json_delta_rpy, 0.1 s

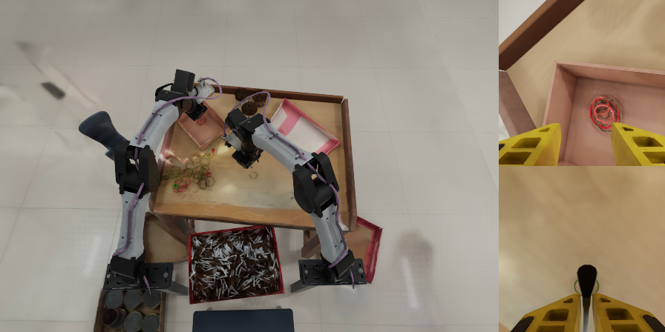R 369 -40 73, 8 6 -100, 73 -68 1, 8. L 592 146 107, 57 -16 -81, -62 -73 -29, 35. Camera -107 -20 970, 46 -3 -89, -2 -100 2

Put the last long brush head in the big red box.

{"right": {"position": {"x": -0.1, "y": 0.3, "z": 0.5}, "grip": 0.00}}
